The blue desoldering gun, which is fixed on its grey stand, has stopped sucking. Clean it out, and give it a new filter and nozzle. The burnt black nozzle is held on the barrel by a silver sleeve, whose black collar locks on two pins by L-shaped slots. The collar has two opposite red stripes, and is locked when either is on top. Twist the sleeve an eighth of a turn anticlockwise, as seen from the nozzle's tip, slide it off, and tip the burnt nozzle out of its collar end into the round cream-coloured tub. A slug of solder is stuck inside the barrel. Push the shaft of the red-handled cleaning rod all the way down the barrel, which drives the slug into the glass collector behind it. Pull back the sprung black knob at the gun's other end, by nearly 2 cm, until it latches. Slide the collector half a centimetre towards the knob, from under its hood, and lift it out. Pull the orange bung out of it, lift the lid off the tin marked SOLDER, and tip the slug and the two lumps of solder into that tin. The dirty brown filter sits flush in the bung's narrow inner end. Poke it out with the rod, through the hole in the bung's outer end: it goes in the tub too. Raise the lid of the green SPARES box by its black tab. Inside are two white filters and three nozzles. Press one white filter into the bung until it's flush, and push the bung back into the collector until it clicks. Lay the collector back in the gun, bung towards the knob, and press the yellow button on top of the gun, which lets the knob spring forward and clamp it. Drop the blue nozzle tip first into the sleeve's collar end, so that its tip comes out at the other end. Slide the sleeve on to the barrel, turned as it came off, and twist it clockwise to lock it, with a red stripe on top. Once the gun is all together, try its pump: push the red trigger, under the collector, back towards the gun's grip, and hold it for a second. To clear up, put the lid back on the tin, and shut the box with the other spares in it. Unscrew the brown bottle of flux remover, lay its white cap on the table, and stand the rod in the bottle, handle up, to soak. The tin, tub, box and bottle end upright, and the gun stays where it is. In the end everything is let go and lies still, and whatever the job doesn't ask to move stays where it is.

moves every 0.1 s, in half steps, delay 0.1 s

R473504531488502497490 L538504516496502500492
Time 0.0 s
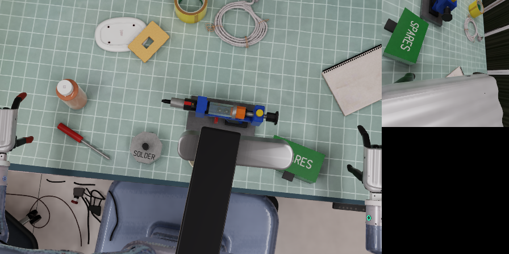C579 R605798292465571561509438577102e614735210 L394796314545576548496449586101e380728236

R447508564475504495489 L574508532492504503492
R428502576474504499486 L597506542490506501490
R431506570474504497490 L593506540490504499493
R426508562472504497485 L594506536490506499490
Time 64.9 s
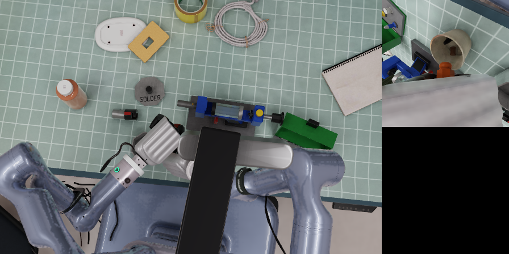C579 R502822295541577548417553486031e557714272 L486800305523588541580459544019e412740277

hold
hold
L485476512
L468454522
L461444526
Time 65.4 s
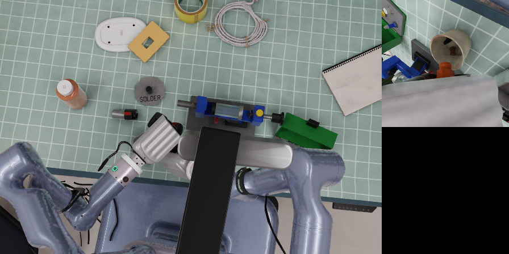C579 R502822295541577548417553486031e558714272 L484797306523588541580459544019e411737277

L462448524500500502490
R535486506517498510490 L452482535495492489490
R572472512534496520490 L443516548489484473490
R597480506530508521490 L430542558486478467490
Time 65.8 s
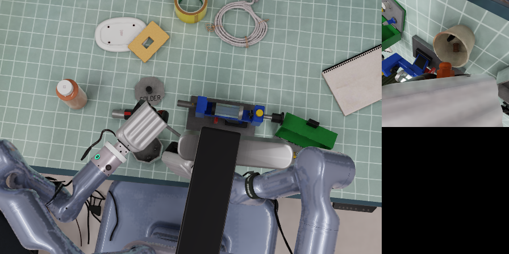C579 R505820296536574557414550488031e567718269 L475791313529588538574455549019e406727276

R597488500524514521490 L433548553484476464490
R592500494518516520490 L428552538482476468490
R589508488512518517490 L426554522481476470490
R585510487512518517490 L424554500477474474490
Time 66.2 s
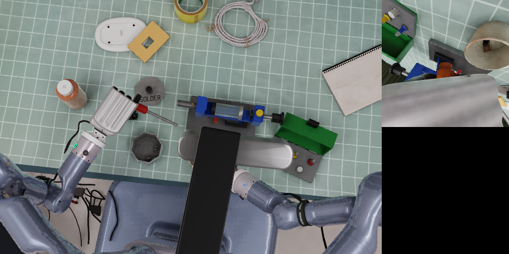C579 R526818295530569566407536505031e598733249 L458803322547582531548446569019e400737269

R587512487512520515490 L422554484473474477490
R583514485509518513490 L420556470469474477490
R575512488509516513490 L416560463468474479490
R577514488511516511490 L416558463466474484490
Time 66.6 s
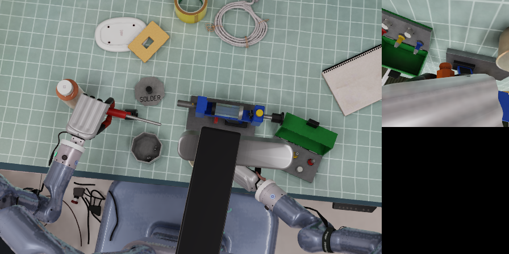C579 R540820293531568566405524519031e609740230 L444812318556579525526455585019e395741263

R577514486511516513490 L414558465466474486490
R578520481514516517490 L416556467464476486490
R578524479514518519490 L416558465462476488490
R564528475512516517490 L416558469463476490490
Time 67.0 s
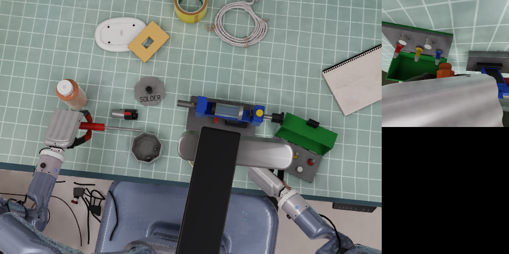C579 R557824290531567568406511533031e611744220 L428824311563576516504476597019e391740257

R548528479512512517490 L416560467463476490490
R525516487507506509490 L439552476475484495490
R508504495 L462546486486490500490
L489540493494496499490
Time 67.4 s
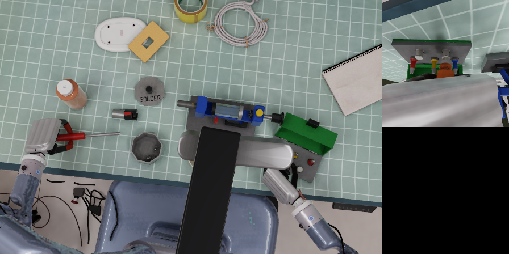C579 R565829287530565569408501540031e609751215 L413835306566575509489497599019e389739255

L496538496
L500532498
L502526498
L504514498
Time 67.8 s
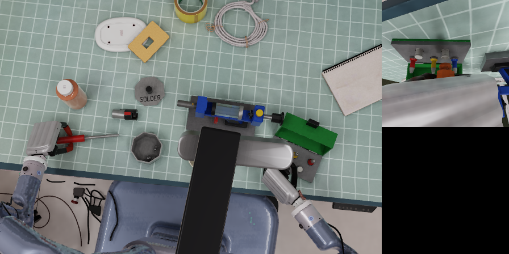C579 R565828287530565570408500540031e609751215 L412842306566575509488499599019e390744254

L502504498
hold
hold
L500500498498500498514
L498498498498500498505
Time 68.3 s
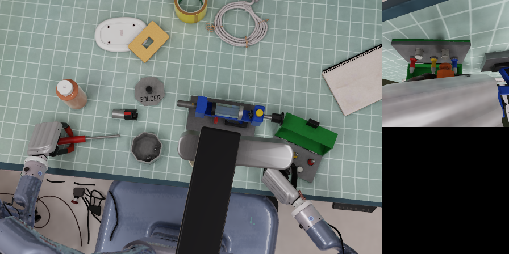C579 R565828287530565570408500540031e609751215 L413843306566574509488499599019e391745254

L496496498500500500522
L498496498500500500520
L500498498500500500511
hold
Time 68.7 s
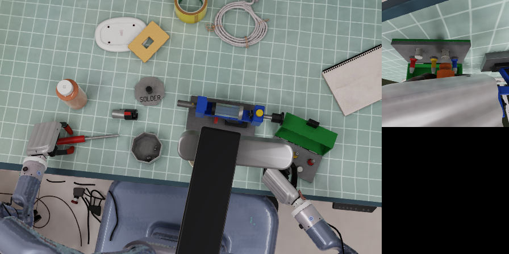C579 R565828287530565570408500540031e609751215 L412842306566574509488499599034e391745254

hold
hold
R498506498
R498512498
R498510498
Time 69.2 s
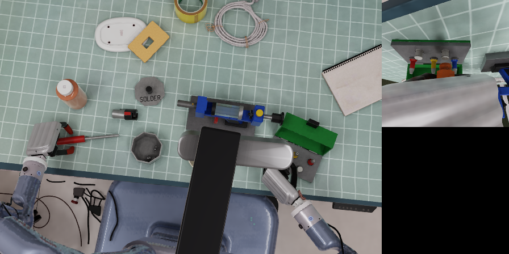C579 R565830287530565570408500540031e608752215 L412842306566574509488499599035e391745254

R500510498
R500512498
R500510498
R498510500
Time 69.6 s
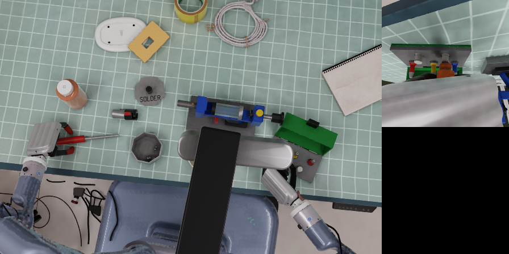C579 R565831286530565570408501540031e607754215 L412842306566574509488499599035e391744254

R498512500
R498514500
R500514500
R500514500
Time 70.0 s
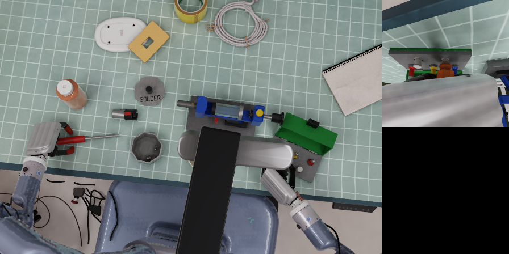C579 R565834286530565570408501540031e606756215 L412842306566574509488500599035e391744254

R498512500
R498510500
R498508500
R498506498
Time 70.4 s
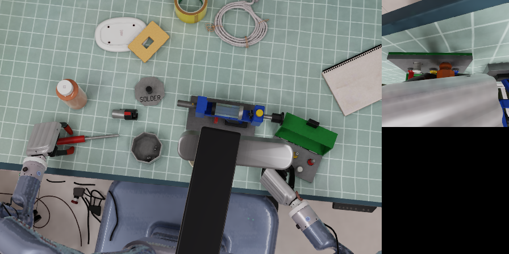C579 R565836286530565570408500540031e605758215 L412842306566574509488500599035e391744254

R498504498
hold
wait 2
R498492500 L486476500500502500500
R498480500 L472452497502504500500
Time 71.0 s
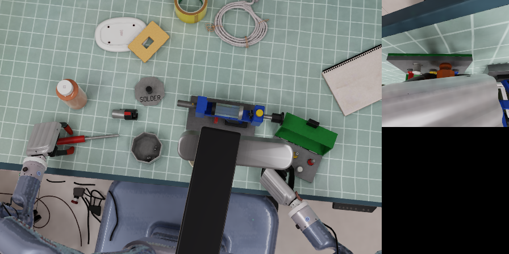C579 R565836286530565570408500540031e605758215 L412841305567574508488500599035e390744254

R489482505 L504450504512510503500
R479492508 L551458509519516504500
R475498509 L589464508520520502506
R473500507 L600464515524522501506
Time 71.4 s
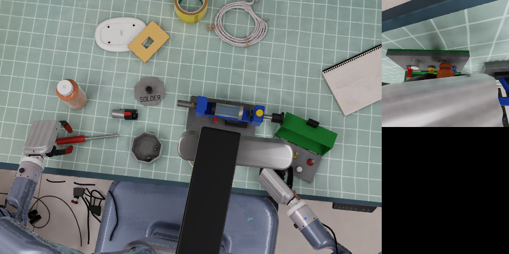C579 R563834287531565569408501540031e606757215 L416832306565576509497491600035e389740254

R482504504 L606464515524524499506
R490506501 L604464515524522501505
R496504500 L604462515523520504506
R496502500 L606462513518520502506
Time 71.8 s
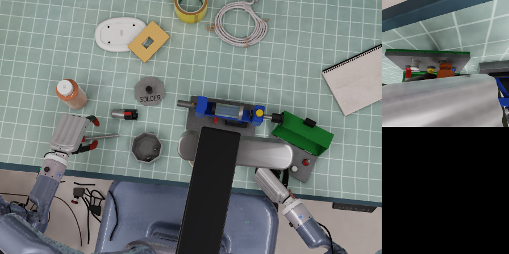C579 R561835288531565569408501540031e605758216 L436825308564576512514474595039e392743257

R496502500 L606460515513518505506
R494500501 L604460515511516509505
R494498501 L604458515505514510505
R496498500 L602460515501512510505
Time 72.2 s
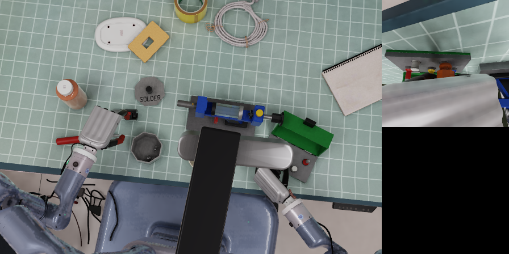C579 R561835288531565569408501540031e605758216 L457818311559580511528466590043e398743265

L602458515499512512506
L600460513498510514505
L602460513498506514506
L600464513496504515505
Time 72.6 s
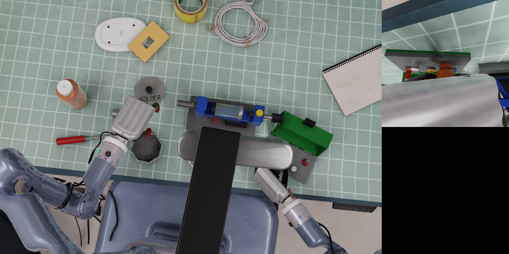C579 R560835288530565569408501540031e605758216 L476810314549587508539470587047e408738275

L604468511493498513505
L606472513494494515500e603500541
L614480512492484515500
L616484516490474517500
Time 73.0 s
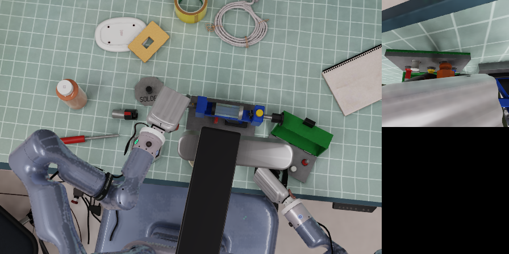C579 R560835288530565569408501540031e605758216 L499804319535594506538480590049e432737284

L610492510490470517500
L600498509492470515500
L575502506491474513500
L559502504493480509500
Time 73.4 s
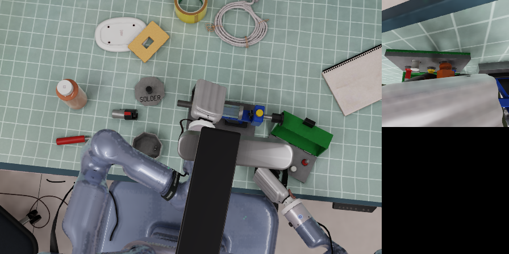C579 R560835288530565569408501540031e605758216 L516803321522597507523488597049e457738284

L530502503496488504500
L514502497
L502504498
hold
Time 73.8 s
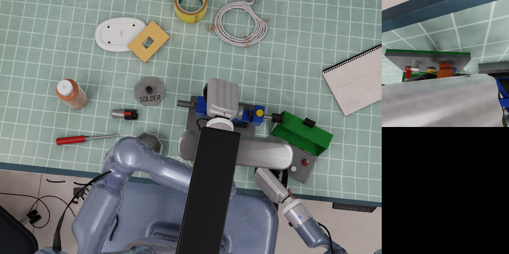C579 R560835288530565569408500540031e605758216 L522803322519598506516491598049e467738281

hold
L502502496
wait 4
R500504500
R500508500
R500510500
R500512498
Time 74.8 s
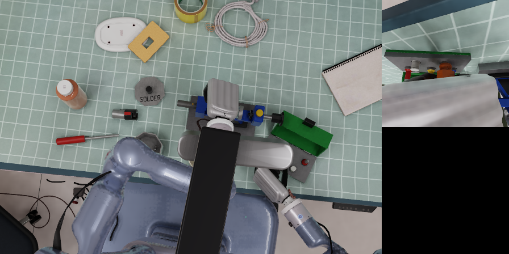C579 R560835288530565570408500540031e605759216 L522803322519598506516491598049e468739281

R500512498
R500514496
R500514498
R500516496
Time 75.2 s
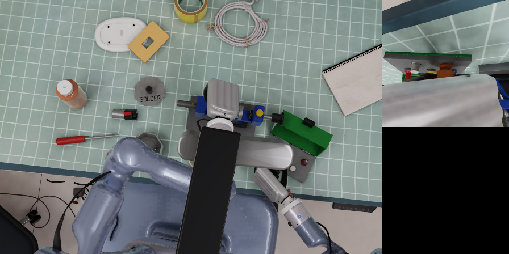C579 R560836288530564570408499540031e604760216 L522803322519598506516491598049e468739281

R500500500500500500490
R500500500
hold
hold
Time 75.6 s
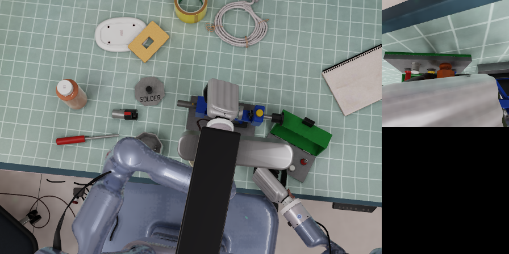C579 R560836288530564571408499540031e604760216 L522803322519598506516491598049e468739281

R502496500
R502490500
R502494500
hold
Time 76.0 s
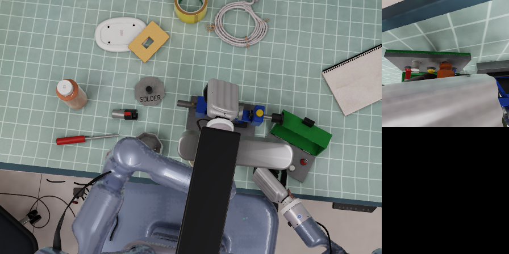C579 R559835288529565571408499539031e604759216 L522803322519598506516491598049e468739281

R504502502
R504502502
R504502502
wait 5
R502502500 L500514500
R502504500 L500530500
R500504500 L500538502500500500496
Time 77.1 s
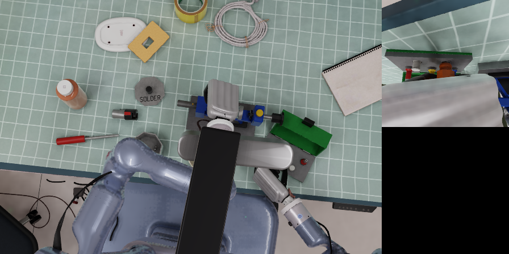C579 R560835288530564570408500540031e604759216 L522805322519598506516491598050e468740280

R500506500 L498538502
R506504495 L498534502
R513504491 L498532502e510502495
R517504486 L498526502e510496497
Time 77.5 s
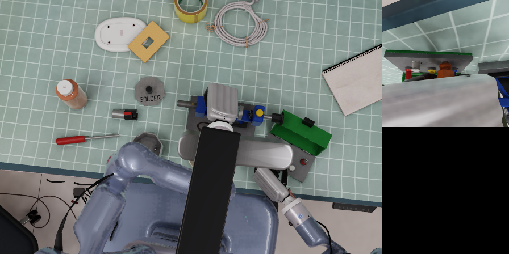C579 R560836288530564571408499540031e604760216 L522812321519598506515491598050e469743279

R517502486 L498520502
R517504488 L500510502500502502460
R517504488 L500504502500502500460
R517504488 L500502502500500500472
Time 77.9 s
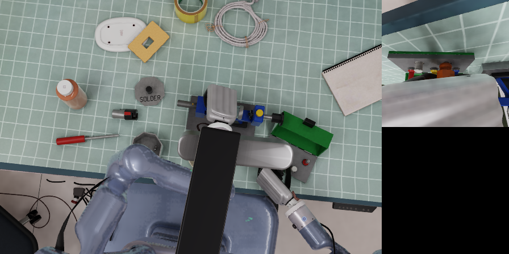C579 R563836287529564571408499539031e604759215 L522815322519598506516491598032e470743278

R515504490 L498500502500500500472e508488501
R510502495 L498500502500500500472e508484501
R504500498
R502496498
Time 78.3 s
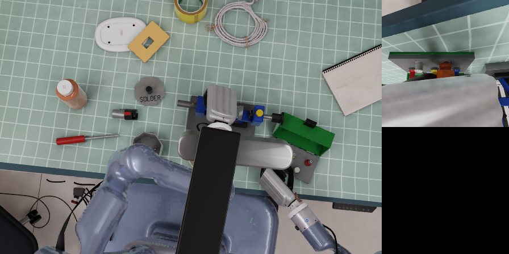C579 R564835286529564571408499539031e605759215 L522816322519598505516491598031e471742278

R502492498
R504490498
R502490498
R502494498 Le510486499
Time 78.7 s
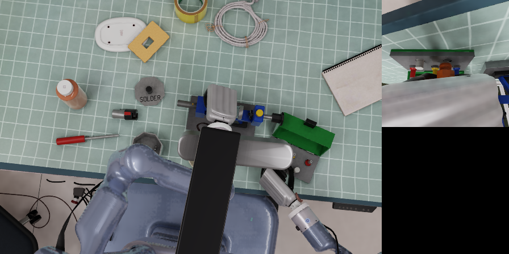C579 R564834286530564571408499539031e606757215 L522816322519598505516491598031e471741278

Le510488499
hold
hold
hold
